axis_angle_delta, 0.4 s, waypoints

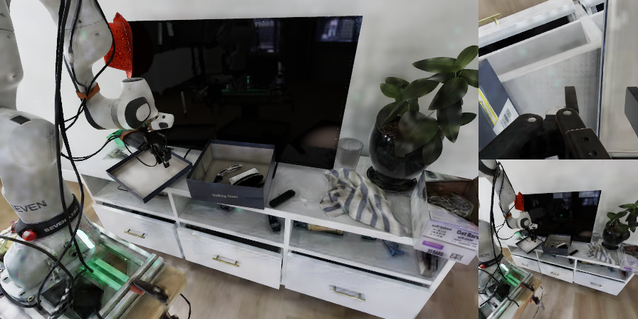R 407 59 143, 6 1 -100, 19 98 2, 38. Camera -148 -642 714, 70 43 -57, 49 -87 -6

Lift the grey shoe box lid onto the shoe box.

position: 1.3 2.0 -7.2; rotation: 0.14 -0.99 0.02 1.6; gripper: 3.9
